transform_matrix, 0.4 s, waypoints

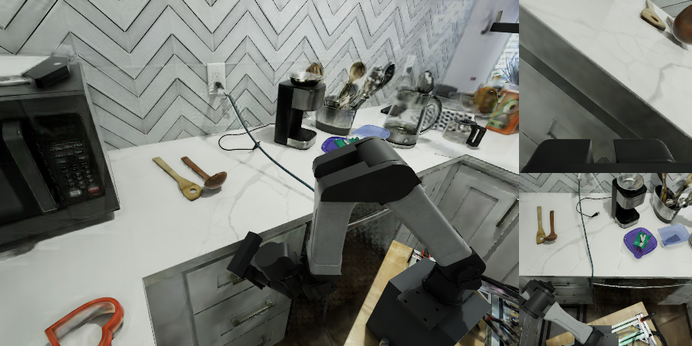R 311 289 -97, 89 25 -39, 42 -79 45, 0. Camera -73 503 474, 72 -44 -53, -49 -87 5
matrix: 0.198 0.420 0.886 0.311 0.567 -0.786 0.246 0.289 0.800 0.453 -0.394 -0.097; gripper: 0.000

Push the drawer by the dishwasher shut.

matrix: 0.198 0.430 0.881 0.324 0.584 -0.773 0.246 0.284 0.787 0.466 -0.404 -0.101
